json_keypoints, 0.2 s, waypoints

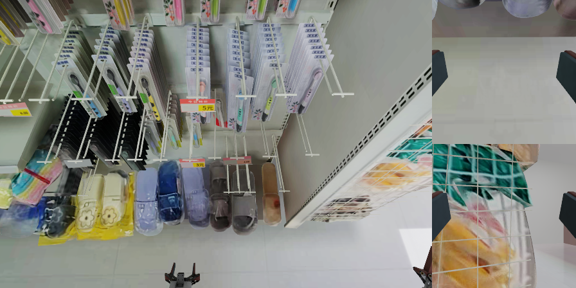R 635 -339 657, 86 -26 44, -29 -96 1, 78. L 637 401 136, 74 1 -68, 1 -100 -1, 78. Base. Camera 542 244 1362, 49 2 -87, 2 -100 -2
{"right": {"points": [531.7, -308.0, 603.8, 649.3, -292.1, 656.1, 620.5, -386.0, 657.2]}, "left": {"points": [548.8, 398.9, 217.7, 637.5, 351.6, 135.8, 636.8, 449.7, 137.2]}, "base": [0.0, 0.0, 0.000]}

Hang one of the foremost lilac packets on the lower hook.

{"right": {"points": [531.7, -308.1, 603.8, 649.3, -292.2, 656.0, 620.5, -386.0, 657.3]}, "left": {"points": [548.9, 399.0, 217.8, 637.6, 351.8, 135.9, 636.9, 449.8, 137.3]}, "base": [6.6, 7.1, 0.015]}
